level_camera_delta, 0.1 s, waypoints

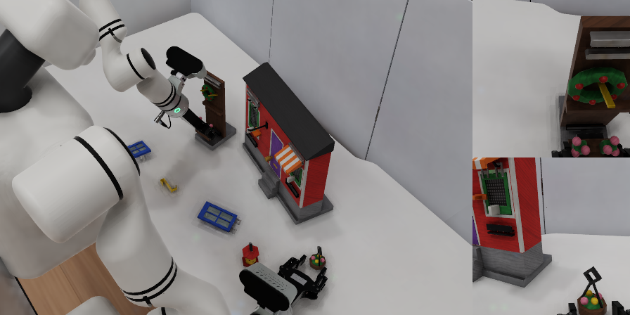R 151 968 595, 56 30 77, 81 1 -59, 43. L -80 940 962, 35 87 36, 72 0 -69, 50. Camera 989, 0 73 68, 100 0 0

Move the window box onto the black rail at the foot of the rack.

R500500500499500501502 L508500509500499499497
